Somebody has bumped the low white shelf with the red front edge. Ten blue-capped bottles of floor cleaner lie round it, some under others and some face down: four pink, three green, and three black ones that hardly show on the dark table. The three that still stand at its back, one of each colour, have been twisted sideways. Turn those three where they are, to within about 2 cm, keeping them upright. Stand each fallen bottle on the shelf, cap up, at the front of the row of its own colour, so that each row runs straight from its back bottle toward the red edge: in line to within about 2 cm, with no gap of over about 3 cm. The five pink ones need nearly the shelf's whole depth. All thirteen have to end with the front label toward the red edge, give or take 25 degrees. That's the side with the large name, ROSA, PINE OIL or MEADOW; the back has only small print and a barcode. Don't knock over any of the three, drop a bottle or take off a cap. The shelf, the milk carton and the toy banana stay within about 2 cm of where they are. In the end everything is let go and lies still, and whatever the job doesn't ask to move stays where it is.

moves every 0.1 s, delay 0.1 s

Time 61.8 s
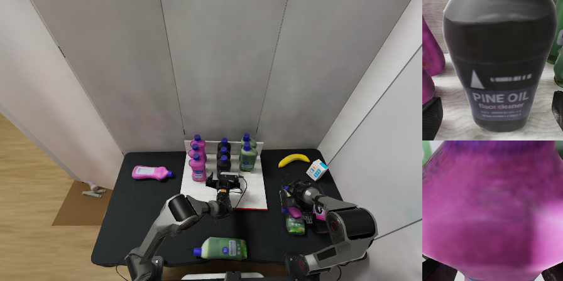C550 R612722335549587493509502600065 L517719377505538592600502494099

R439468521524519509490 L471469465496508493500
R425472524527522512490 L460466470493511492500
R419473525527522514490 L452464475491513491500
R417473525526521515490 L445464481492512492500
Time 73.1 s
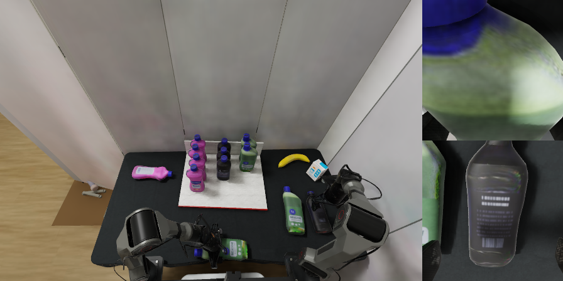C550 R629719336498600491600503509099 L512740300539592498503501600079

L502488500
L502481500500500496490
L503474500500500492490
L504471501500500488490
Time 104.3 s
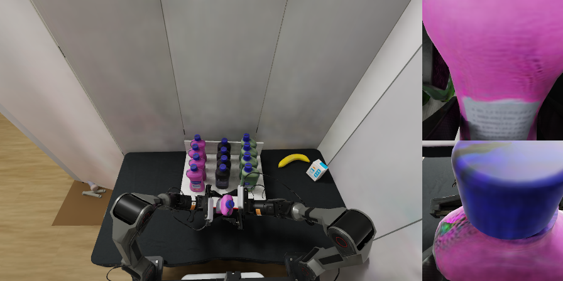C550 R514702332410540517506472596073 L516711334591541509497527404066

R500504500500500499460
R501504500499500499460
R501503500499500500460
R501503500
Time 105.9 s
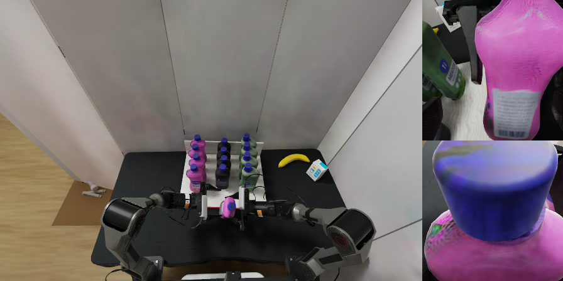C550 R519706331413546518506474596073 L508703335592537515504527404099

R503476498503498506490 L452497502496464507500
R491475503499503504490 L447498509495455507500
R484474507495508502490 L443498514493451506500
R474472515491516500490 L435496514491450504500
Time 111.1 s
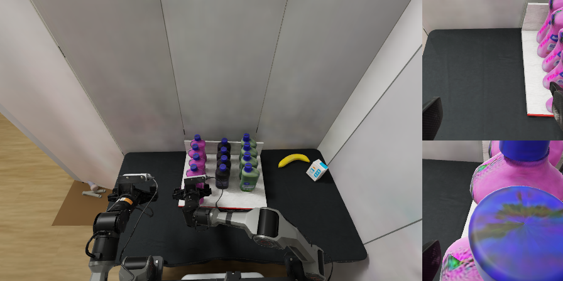C550 R480706358487560579599501516099 L437668336498563577600499504099

R504514475496501499500
R505509462496500499500
R506502453497500499500
R521498459493497499500
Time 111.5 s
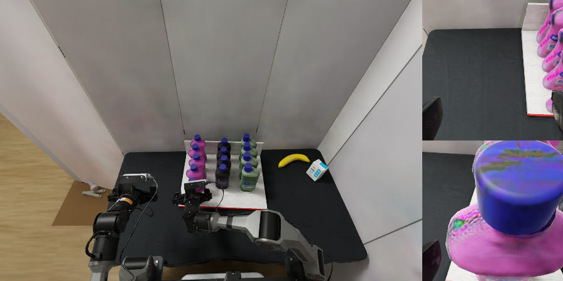C550 R480706349486562578599502517099 L437668336498563577600499504099

R537498469489493499500
R558495482486492500500
R571491490486491500500
R579488495487494500500
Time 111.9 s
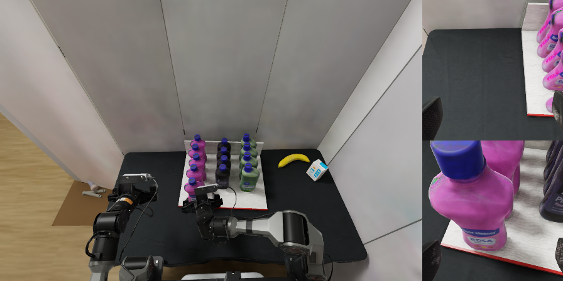C550 R497700342479570569597505525099 L437668336498563577600499504099

R581486497489495500500
R580485497491497500500
R579485497493498500500
R579485497495499500500
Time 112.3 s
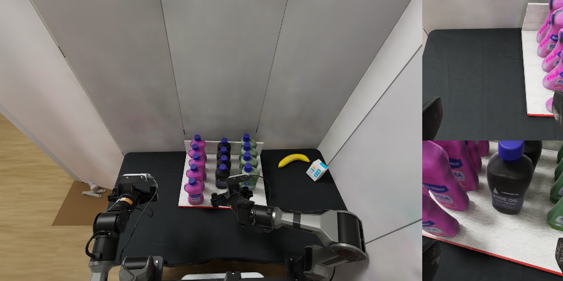C550 R525691344476574562596509526099 L437668336498563577600499504099

R579486496496500501500
R579486495498501501500
R578486494499502501500
R576485492502503500500
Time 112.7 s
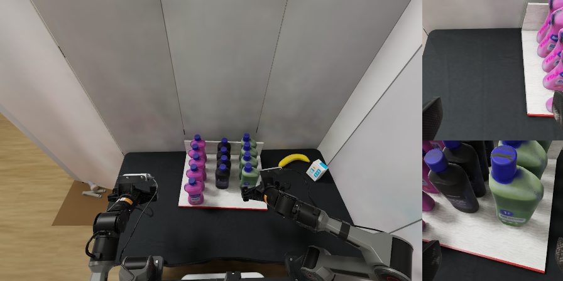C550 R554682345477574563597511522099 L437668336498563577600499504099

R574485491503505499500
R566487490505506498500
R559488489505507497500
R546492490504507497500
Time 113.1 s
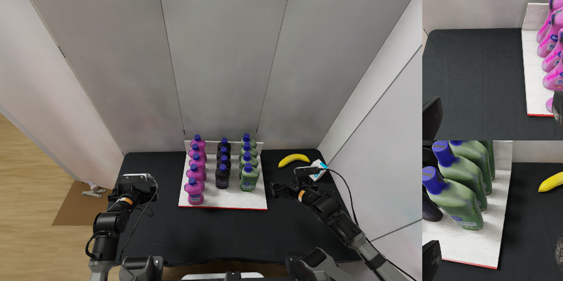C550 R580674343485569571599508513099 L437668336498563577600499504099

R535495492503506497500
R524498494502505498500
R518500495501504499500
R508503498
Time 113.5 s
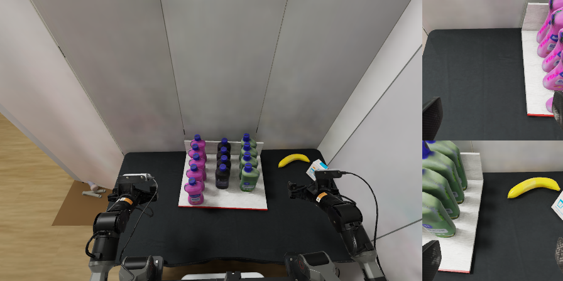C550 R591670341494565576600502506099 L437668336498563577600499504099

R501505499
R497506500
R497506501
R496506501
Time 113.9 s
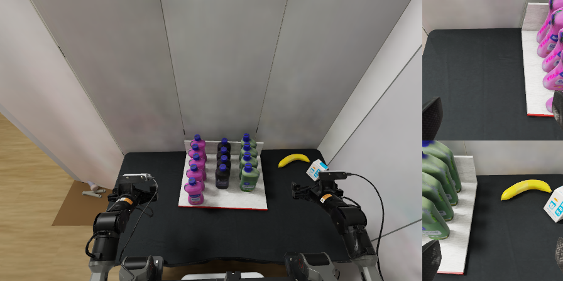C550 R593670340495564577600502505099 L437668336498563577600499504099

R497506501
R497506501
R498505501
R499503502
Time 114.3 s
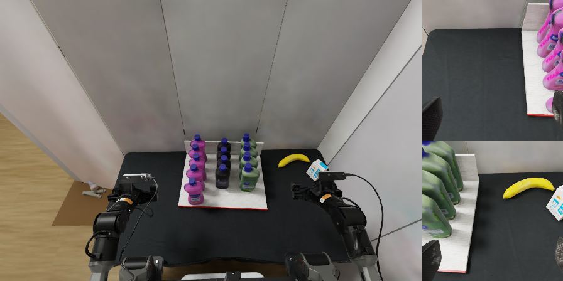C550 R592671340494565576600504505099 L437668336498563577600499504099

R499501502
R500500502
hold
hold
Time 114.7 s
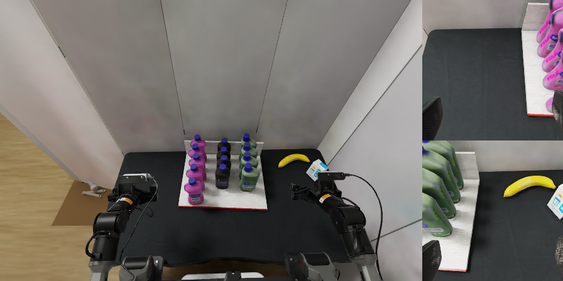C550 R592671340493565575600504505099 L437668336498563577600499504099

hold
hold
hold
hold
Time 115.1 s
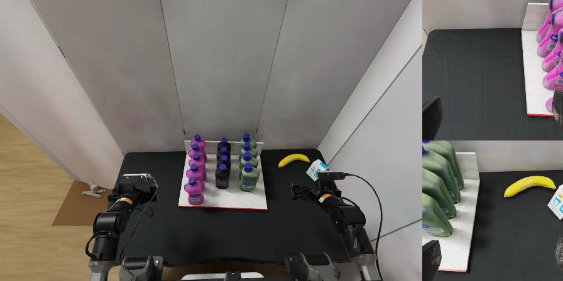C550 R592671340493565575600504505099 L437668336498563577600499504099

hold
hold
hold
hold
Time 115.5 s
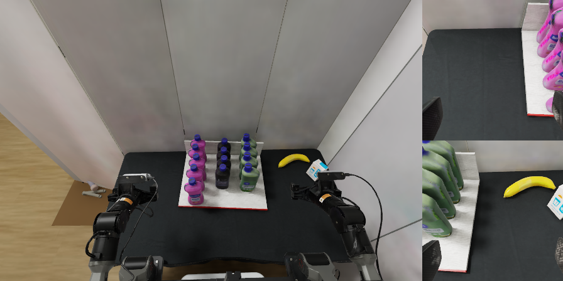C550 R592671340493565575600504505099 L437668336498563577600499504099

hold
hold
hold
hold
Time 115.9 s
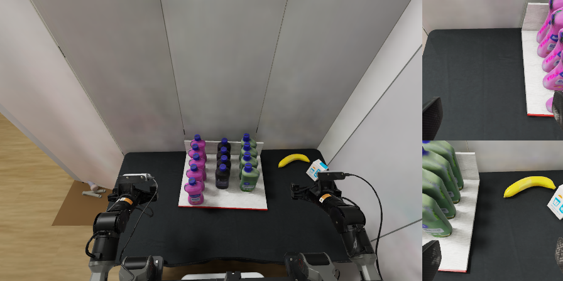C550 R592671340493565575600504505099 L437668336498563577600499504099

done
